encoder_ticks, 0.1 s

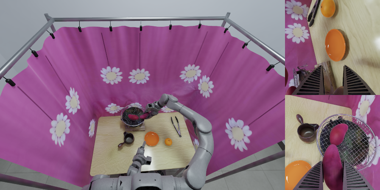R joints 25 -39 -100 -82 36 -21 61, 600 -27 244, 7 46 -88, 97 18 17, 52. L joints 74 38 75 -140 110 57 -65, 364 -8 118, 77 -22 -60, -55 23 -80, 52. Camera -65 32 1307, 66 -2 -75, -1 -100 2
2338,1599,907,1118,2455,1812,2741,52,2886,2482,2901,451,3304,2695,1306,52

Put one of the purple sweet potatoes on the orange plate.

2330,1477,879,972,2459,1786,2692,12,2886,2482,2902,451,3298,2697,1311,54
